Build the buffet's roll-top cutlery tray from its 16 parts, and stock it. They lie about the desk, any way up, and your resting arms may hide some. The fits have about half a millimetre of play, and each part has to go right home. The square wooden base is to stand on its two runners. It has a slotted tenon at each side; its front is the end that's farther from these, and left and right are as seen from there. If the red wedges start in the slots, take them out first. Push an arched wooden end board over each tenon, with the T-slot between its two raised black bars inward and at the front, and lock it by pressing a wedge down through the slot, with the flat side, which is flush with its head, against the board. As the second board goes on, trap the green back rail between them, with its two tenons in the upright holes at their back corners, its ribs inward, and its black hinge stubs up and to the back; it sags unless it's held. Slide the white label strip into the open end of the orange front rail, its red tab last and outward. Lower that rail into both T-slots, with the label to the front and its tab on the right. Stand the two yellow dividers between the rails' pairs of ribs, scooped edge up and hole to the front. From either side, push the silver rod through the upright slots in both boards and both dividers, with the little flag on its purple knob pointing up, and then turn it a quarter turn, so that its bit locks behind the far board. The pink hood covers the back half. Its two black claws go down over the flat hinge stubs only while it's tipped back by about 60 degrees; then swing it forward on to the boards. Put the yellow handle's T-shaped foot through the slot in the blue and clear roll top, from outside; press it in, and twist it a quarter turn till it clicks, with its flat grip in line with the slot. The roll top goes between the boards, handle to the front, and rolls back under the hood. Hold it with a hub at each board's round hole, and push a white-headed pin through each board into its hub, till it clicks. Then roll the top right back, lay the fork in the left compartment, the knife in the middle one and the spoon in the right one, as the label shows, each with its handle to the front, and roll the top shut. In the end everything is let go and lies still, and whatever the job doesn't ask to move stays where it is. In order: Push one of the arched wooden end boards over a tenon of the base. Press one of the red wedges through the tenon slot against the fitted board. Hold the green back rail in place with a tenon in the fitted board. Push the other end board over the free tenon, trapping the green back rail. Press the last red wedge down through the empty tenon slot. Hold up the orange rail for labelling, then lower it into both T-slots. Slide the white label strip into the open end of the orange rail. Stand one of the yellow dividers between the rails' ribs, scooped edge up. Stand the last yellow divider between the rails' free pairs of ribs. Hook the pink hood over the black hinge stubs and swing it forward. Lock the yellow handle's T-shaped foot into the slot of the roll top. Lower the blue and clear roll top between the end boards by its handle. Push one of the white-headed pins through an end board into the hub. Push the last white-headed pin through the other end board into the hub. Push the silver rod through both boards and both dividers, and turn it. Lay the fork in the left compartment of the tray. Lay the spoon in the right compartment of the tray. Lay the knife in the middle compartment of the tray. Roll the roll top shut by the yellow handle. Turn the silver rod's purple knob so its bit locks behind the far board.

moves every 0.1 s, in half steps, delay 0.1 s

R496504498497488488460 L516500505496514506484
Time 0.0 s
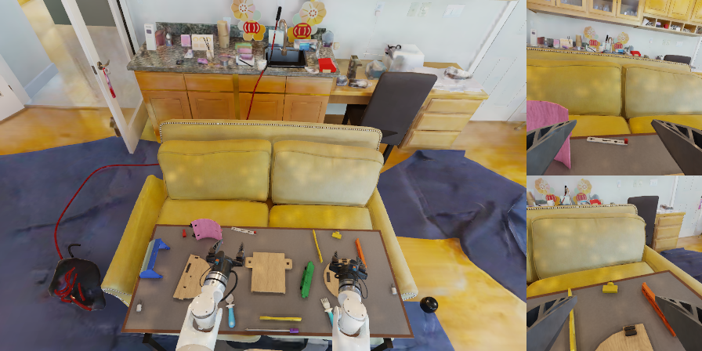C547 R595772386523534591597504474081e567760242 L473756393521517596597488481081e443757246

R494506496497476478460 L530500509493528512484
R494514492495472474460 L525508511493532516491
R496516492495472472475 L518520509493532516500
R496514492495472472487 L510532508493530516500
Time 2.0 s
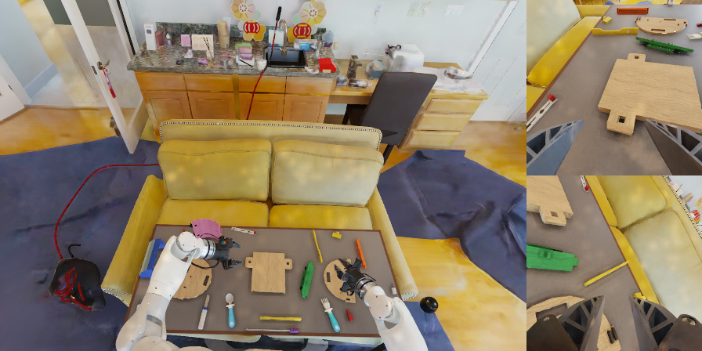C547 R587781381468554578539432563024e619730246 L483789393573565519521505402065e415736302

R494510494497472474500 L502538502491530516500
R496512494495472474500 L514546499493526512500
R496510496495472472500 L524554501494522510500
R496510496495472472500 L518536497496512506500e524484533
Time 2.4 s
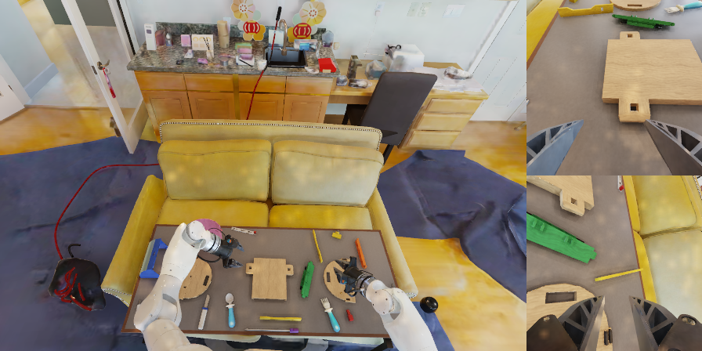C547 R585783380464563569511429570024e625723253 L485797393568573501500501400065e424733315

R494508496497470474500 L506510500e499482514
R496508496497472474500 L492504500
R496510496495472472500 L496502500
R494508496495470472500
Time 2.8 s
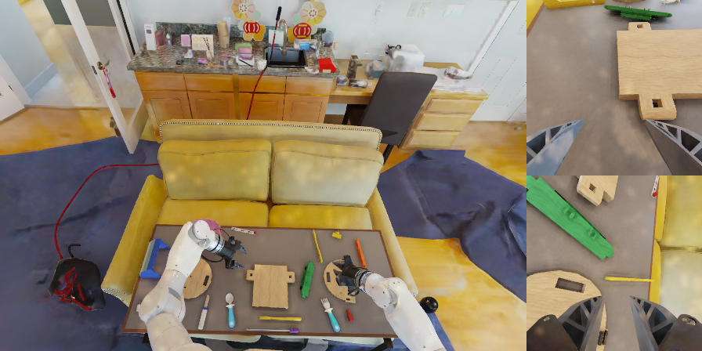C547 R584785379463572559482432571024e628718259 L486800393567574497496500400065e426731318

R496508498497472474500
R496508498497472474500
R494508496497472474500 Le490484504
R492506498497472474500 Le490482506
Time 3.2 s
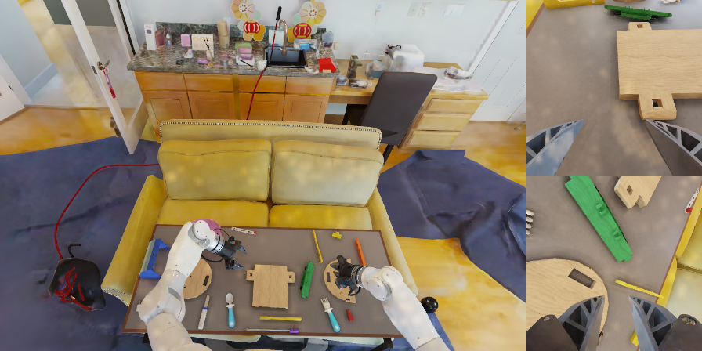C547 R583787377467581549454441567024e628719266 L487800393567574498496500400065e426730318

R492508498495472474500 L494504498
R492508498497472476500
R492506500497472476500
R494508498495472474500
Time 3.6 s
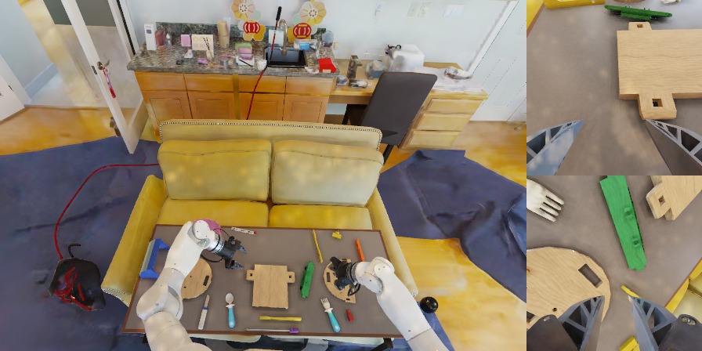C547 R582789376474588540431454556024e626722272 L486800393567574498496500400065e425728319

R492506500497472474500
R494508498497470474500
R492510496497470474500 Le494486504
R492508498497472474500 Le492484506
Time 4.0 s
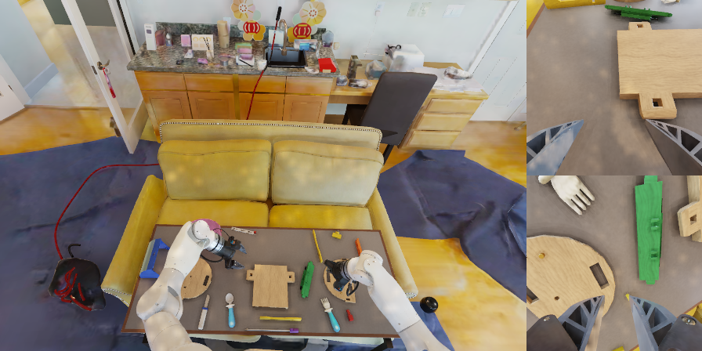C547 R581791376484593533413471541024e623725278 L486800393567574498496500400065e425728319

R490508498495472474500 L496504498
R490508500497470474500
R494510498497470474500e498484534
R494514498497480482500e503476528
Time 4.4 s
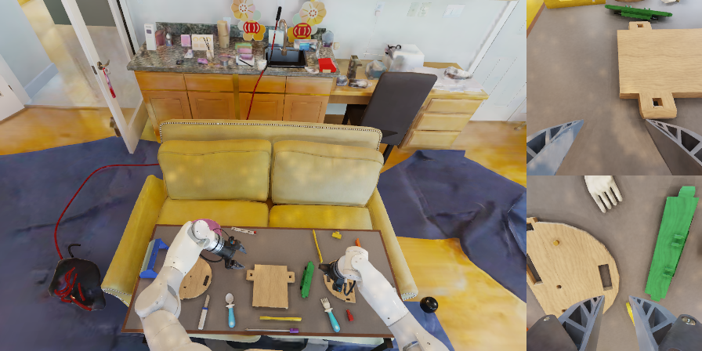C547 R580793375496596528403490522024e620727285 L486800393567574498496500400065e424726320

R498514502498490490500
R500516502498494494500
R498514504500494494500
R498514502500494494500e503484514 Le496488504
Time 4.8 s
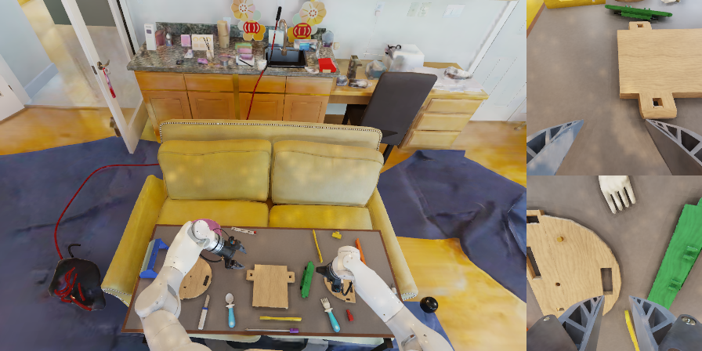C547 R580796375501597526401497514024e620724288 L486800393567574498496500400065e424726320

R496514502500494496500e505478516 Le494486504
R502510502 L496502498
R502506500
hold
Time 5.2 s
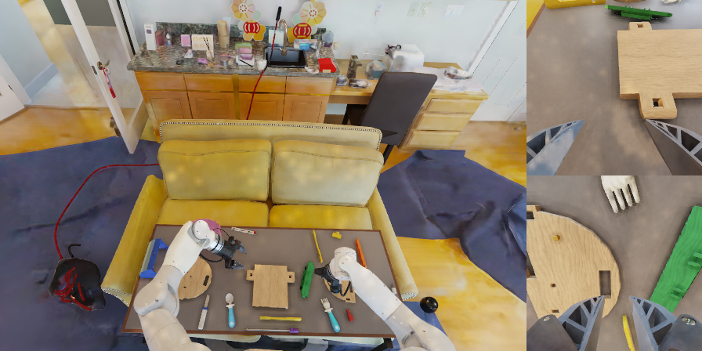C547 R579798375502597526401500510024e621723290 L486800393567574498496500400065e423725320

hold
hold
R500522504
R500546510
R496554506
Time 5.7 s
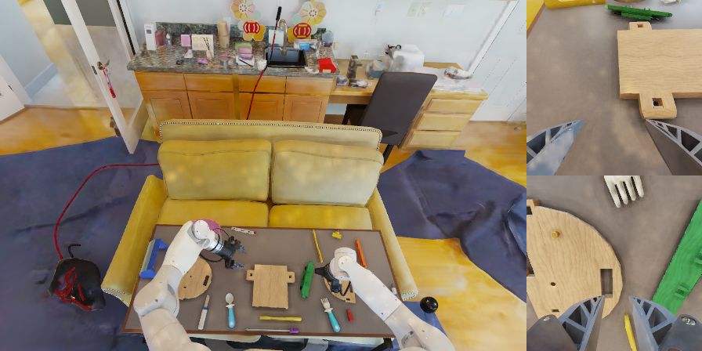C547 R580801377503596527401500511024e620723290 L486800393567574498496500400065e423725320

R498546504
R498532504e496498510
R498524502e498492510
R502510504
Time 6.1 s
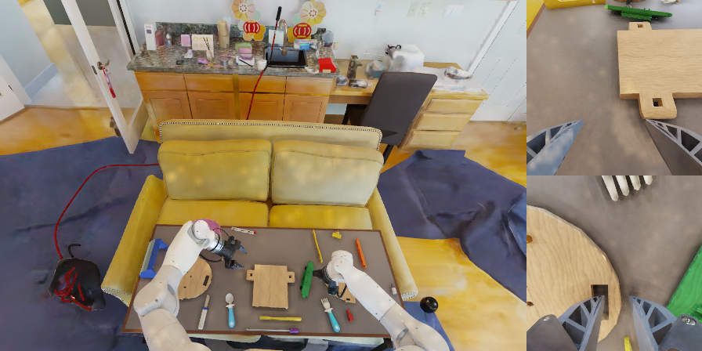C547 R579809378502597526401500511024e618726292 L486800393567574498496500400065e423725320

R502504502
R498502502500500502476
R498500502500500502476
R500500502500500500488
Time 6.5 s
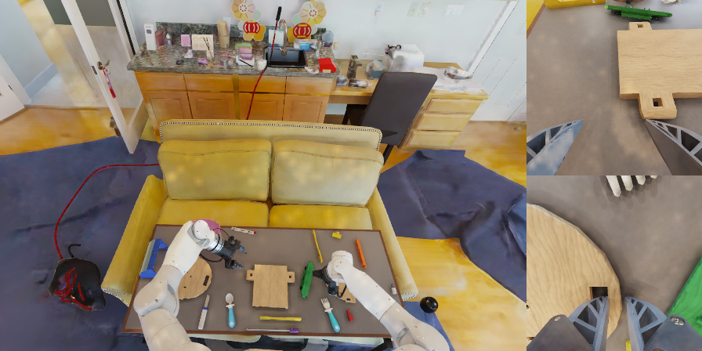C547 R579810378502597526401499511013e618725292 L486800393567574498496500400065e423725320

R500500500500500500487
R500500500500500500487
R498480500
R498462500
R500440506
R500430506
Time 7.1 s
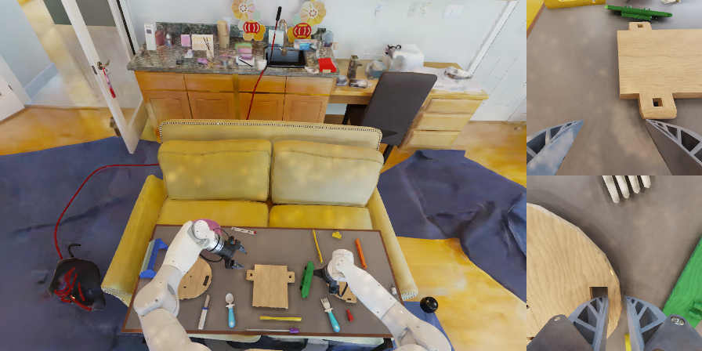C547 R579806377502597525401499511014e619723292 L486800393567574498496500400065e423725320

R498454506e510474508
R498480506e504484506
hold
hold
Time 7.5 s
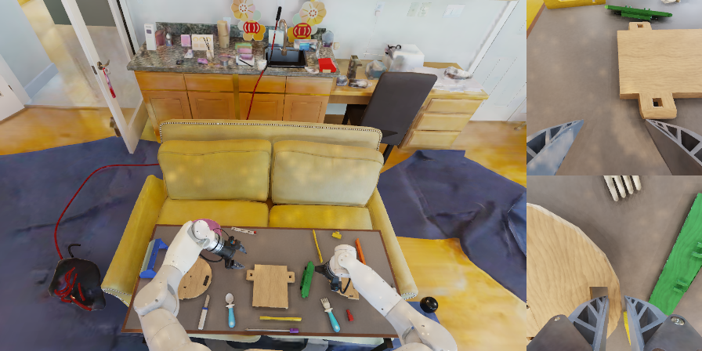C547 R579799378502597526401499511014e621720293 L486800393567574498496500400065e423725320

hold
R476474499501504516490 L506484492506488490464
R454450498501508530490 L511466481513478477464
R446436504506510536490 L511460469515476473478
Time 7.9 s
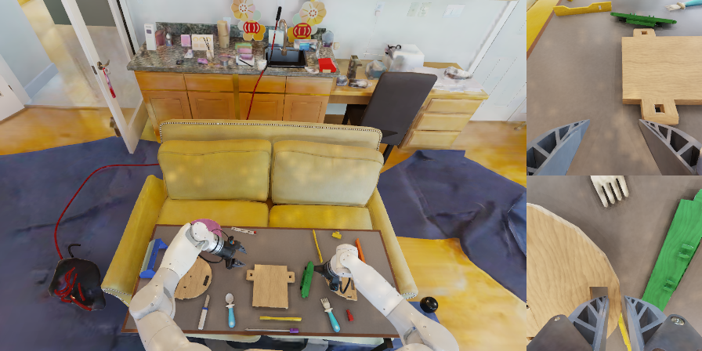C547 R576796377495597525401492513014e622719292 L487798393571571505503504400043e419725315

R446436504506508538490 L517458469515478473495
R448436502506510538490 L517456469515476475500
R450436504508512536490 L515458469515476475500
R452436506510510536490 L517456469517478475500
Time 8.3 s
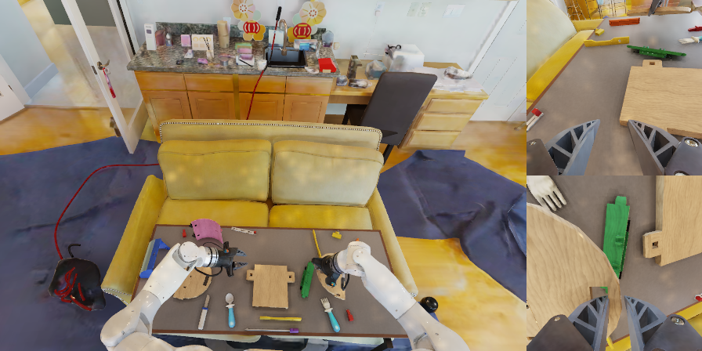C547 R565782378472591531408465519014e625714287 L489789388580555526523512403030e406725298

R454436506510510538490 L517458469517476473500
R460436508510512536490 L517458467515476473500
R460436510510512536490 L515460467513478473500
R459436514514512533490 L515458469515478475500
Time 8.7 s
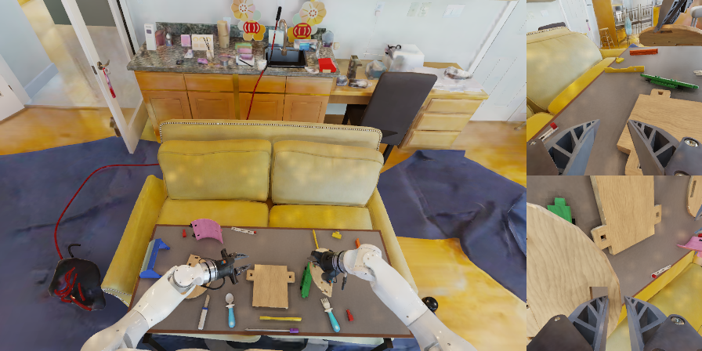C547 R556769380452578540423441523014e628711281 L492780383581535546543517411030e399721285

R459440516514514533490 L515458471515476475500
R451448518516514533490 L519458471515476473500
R447454522515514531490 L519460473515476473500
R441466523517512531490 L533466486511482477500
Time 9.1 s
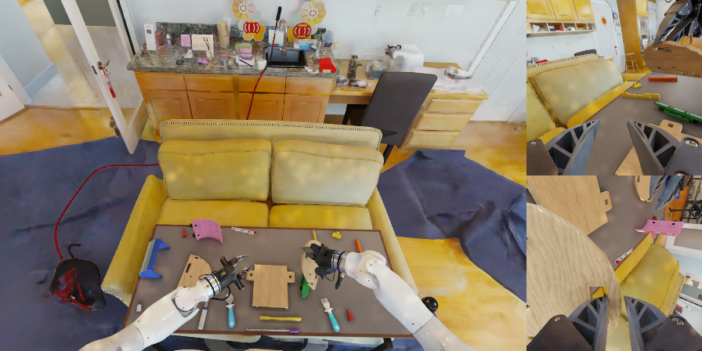C547 R547757385440560554442422522014e630709276 L494770379575513564562518424030e397720278

R439474525519512531490 L548468502507486482500
R441492521519514529490 L532478505504492490500
R443500521521514529490 L512494497e508516492
R445504517523512527490 Le504508492
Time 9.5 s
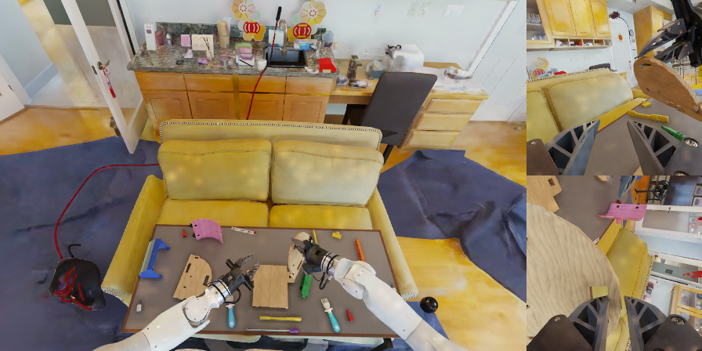C547 R536751391436536568463408514014e628716277 L500765379571503571570514430030e399725277

R453504518523514525490
R459506514523516523490
R464506510523514521490
R476508503515508513490
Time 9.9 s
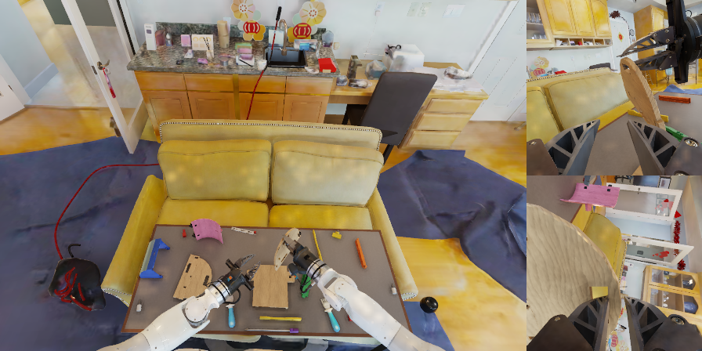C547 R527750395440511579480402499014e622728278 L500765379570503571570514430030e399725276

R482506503515508511490
R484500505519510511490
R480506499517508511490
R488504501510504508490e474532493
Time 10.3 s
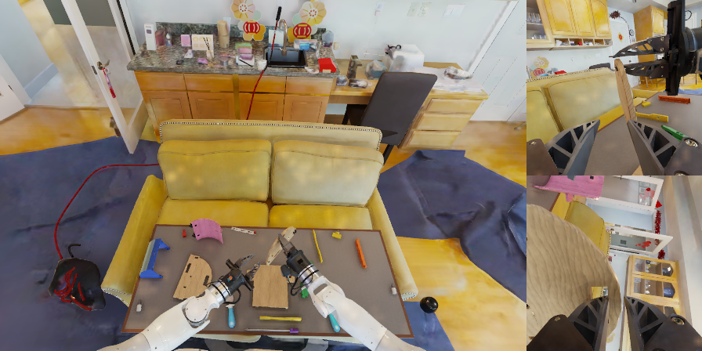C547 R523750396445496583488402487014e616736278 L500765379570503571570514430030e399726276

R488504499510504506490e474530493
R490498498516508507490
R486500497518508507490
R486506495514508507490
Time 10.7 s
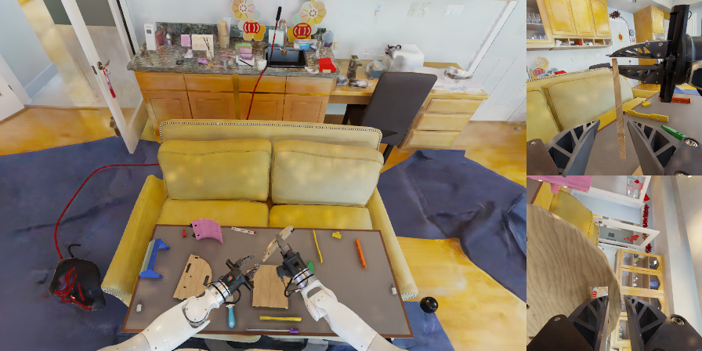C547 R521750396449485585491403477014e610742277 L500765379570503571570514430030e399726276

R492504496508504504490
R494504496
hold
hold
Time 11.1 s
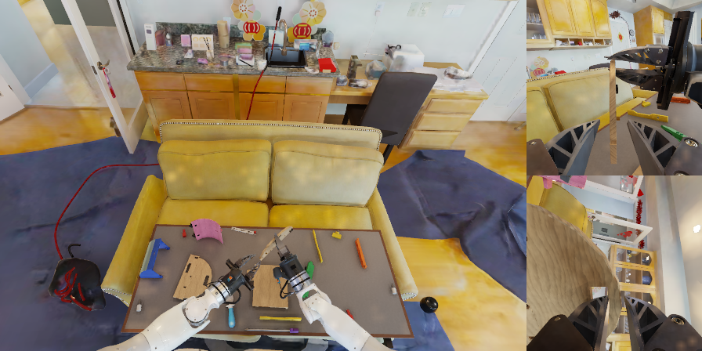C547 R519751395451479585493404473013e607746277 L500765379570503571570514430030e400726276

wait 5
L515500515
L525502527
L525500531502500500500
L513502517
L511502514
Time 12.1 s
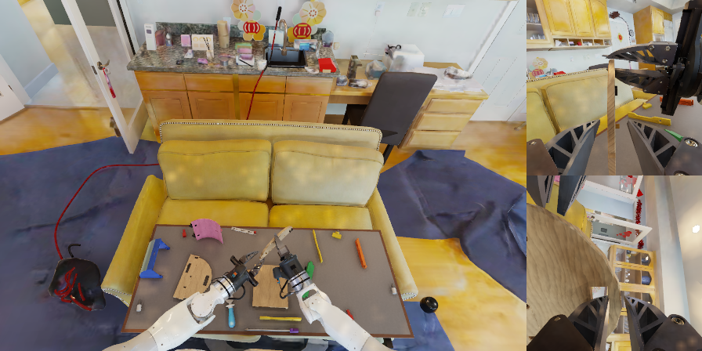C547 R519750395451479585493404472013e607746277 L504765383571502571570514430030e402731278

L513504515
L513500515
L509502514
L506502508
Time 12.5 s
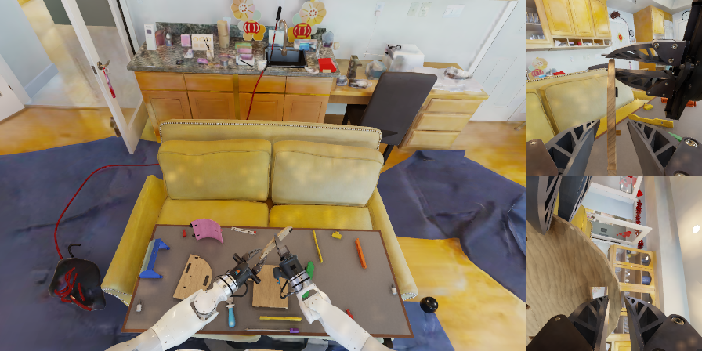C547 R519750395451479585493404472013e607746277 L507765386571502571570514430030e404733279

L506502508
L508502510
L506500510
L504502506
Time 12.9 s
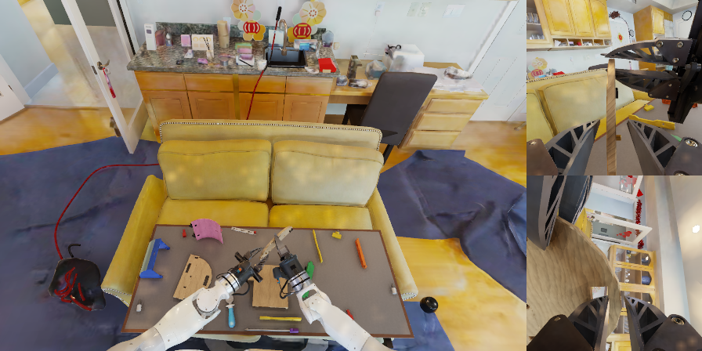C547 R519750395451479585493404472013e607746277 L508765387571502571570515430030e406735280

L502502504
L502502504500500500471
L500502502500500502471
L500502502500500502485
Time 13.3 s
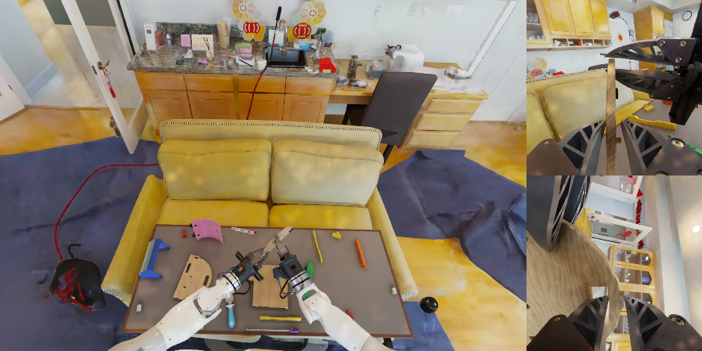C547 R519751395451479585493404472014e607746277 L509766388571502571570515430012e406736281

L500500500500502500492
L500500498500502500492
L500500498500500500492
hold
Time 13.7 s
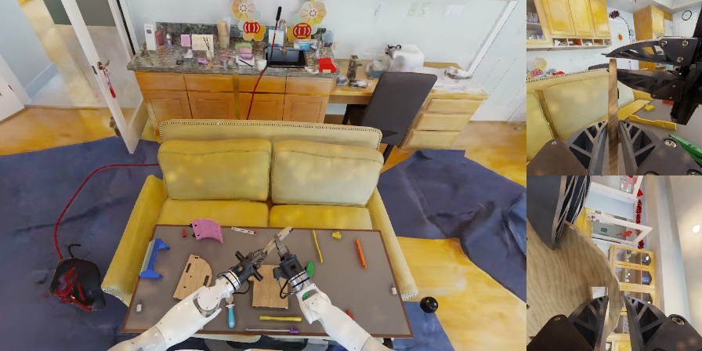C547 R519751395451479585493404473014e607746277 L509766388571502571570515430009e406736281

hold
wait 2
R500500500500500500514
R500500500500500500510
R500500502500500500507
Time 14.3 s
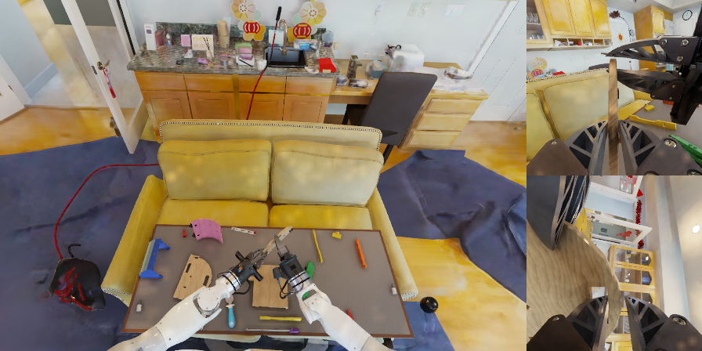C547 R519750395451479585493404472019e607746277 L509766388571503571570515430009e406735281

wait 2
R504502502
R510506490
R515508477
R528516459
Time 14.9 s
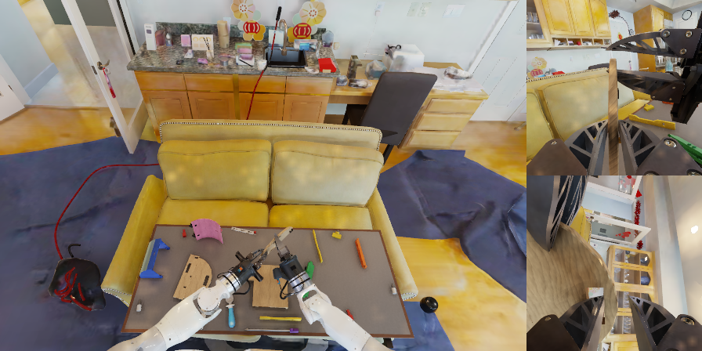C547 R519750394451479585493404472023e608745276 L509766388571503571570515430009e406735281

R536516444
R526516461
R511506475506490492500
R509496476515478483500
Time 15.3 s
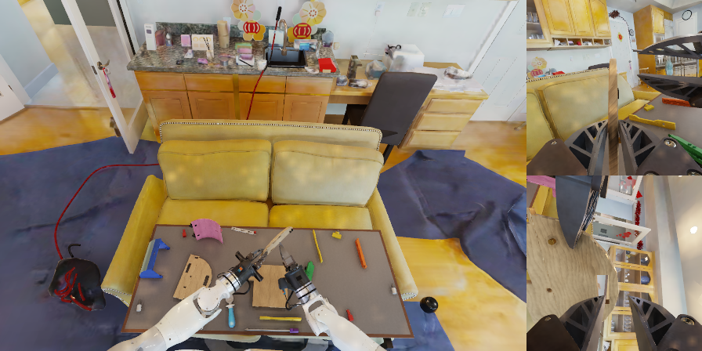C547 R524753385449479584493405471023e613741270 L509766388571503571570515430009e406735281

R515498477517474477500
R515498477517474479500
R513496475519474479500
R513500475519476477500
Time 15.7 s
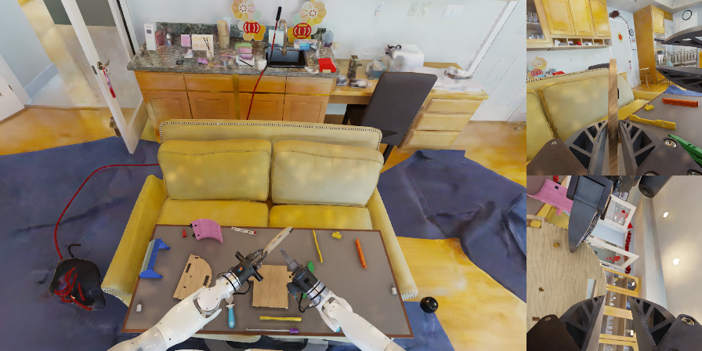C547 R525751379431477569487410457023e618734272 L509766388571503571570515430009e406735281

R513498477517476479500
R513498477517474479500
R513498477519474479500
R515498477519474479500
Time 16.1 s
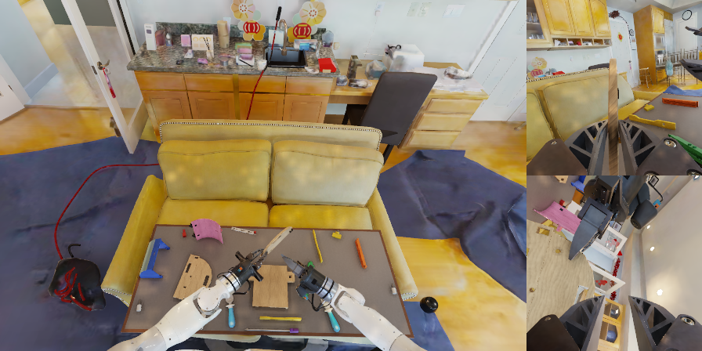C547 R526750373416480551485419443023e622729274 L509766388571503571570515430009e406735281

R513498477519474479500
R515498479519476477500
R513496477517476479500
R513496477517474479500
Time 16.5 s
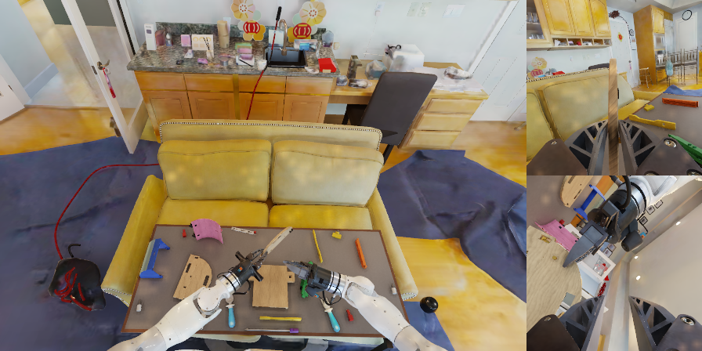C547 R528749367406488531486430430023e623725278 L509766388571503571570515430009e406735281

R513496477519474479500
R513496479519474479500
R513496477519474479500
R511494477519474481500
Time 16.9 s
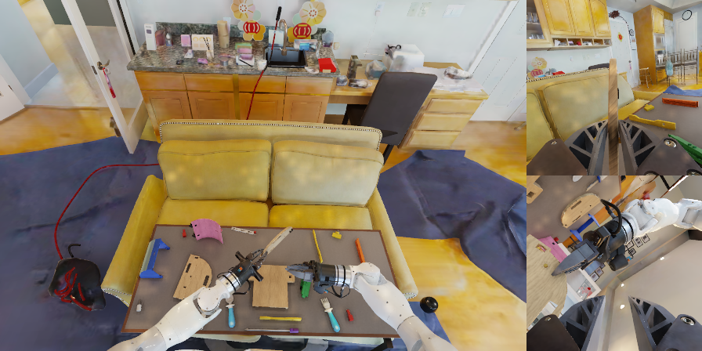C547 R530749361400500510492442419023e624722283 L509766388571503571570515430009e406735281

R509496476519474481500
R507496476519474479500
R507496478519474479500
R505494478519474481500
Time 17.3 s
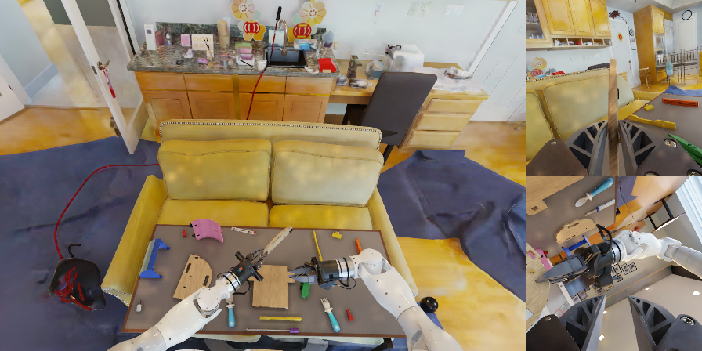C547 R532748355401514491502455411023e623719287 L509766388571503571570515430009e406735281

R503496488510486490500
R496500492504494496500
R489506486504494496500
R487502487504494496500
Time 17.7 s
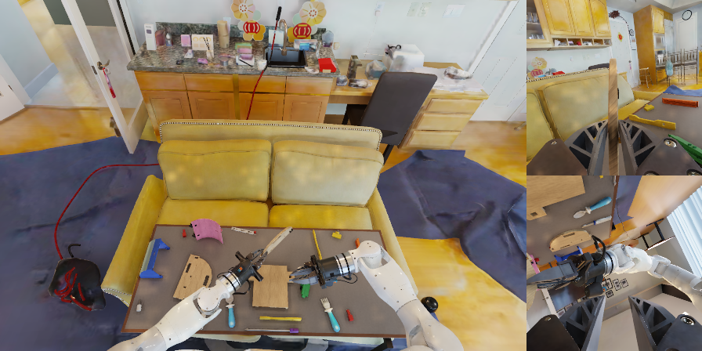C547 R531748352404523482508460408023e623717290 L509766388571503571570515430009e406735281

R488500491504496496500
R490502490504496496500
R490502490
R492504492502496498500e504484506
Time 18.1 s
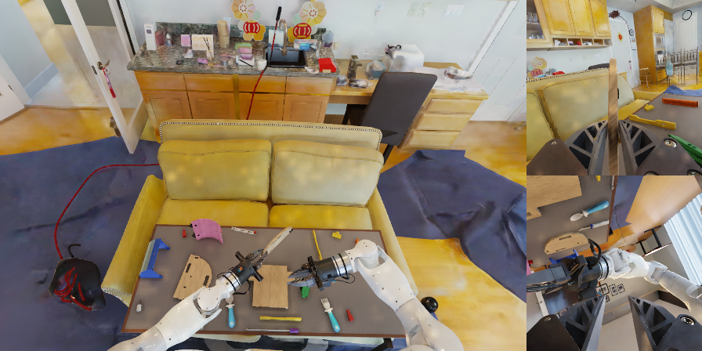C547 R529748350406525479510463408023e623717291 L509766388571503571570515430009e406735281

R496504494e504484506
hold
hold
hold
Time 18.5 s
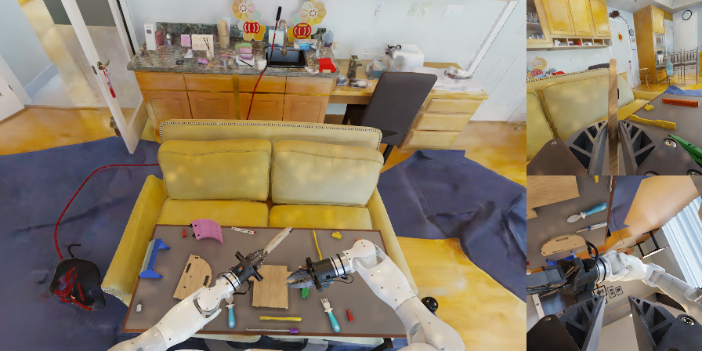C547 R528748349406526478511463408023e623715292 L509766388571503571570515430009e405734281

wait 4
L482478499507512512492
L464458496511522524492
L450442504515524527492
L454444498513526527492
L452444500513524527492
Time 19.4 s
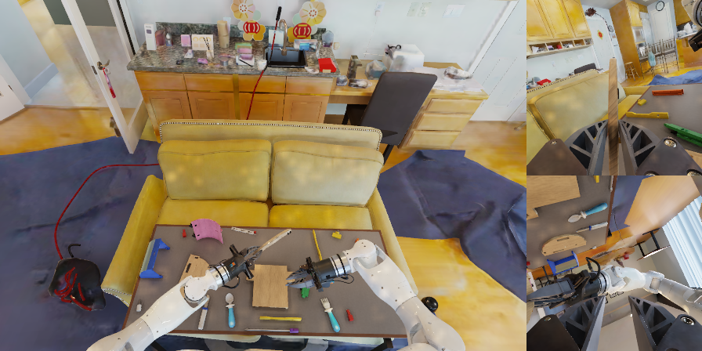C547 R528748349406526478511463408023e623715292 L502758386580510559554530421009e399724282

L452442500515524527492
L452444500515524525492
L448444504515524527492
L448444504513524527492
